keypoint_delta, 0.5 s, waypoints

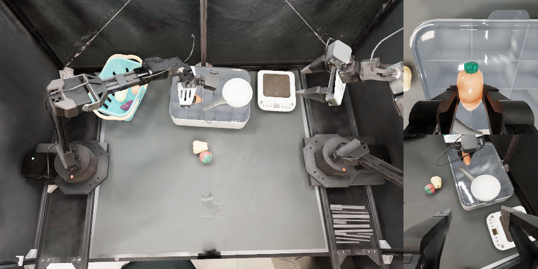R 281 697 416, -74 62 25, 30 -3 95, 71. L -40 965 503, 18 98 -1, 6 0 100, 34. Camera 1069, 0 94 35, 100 0 0

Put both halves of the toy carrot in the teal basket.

R500500500500500500500500500 L496481502498501495499500505
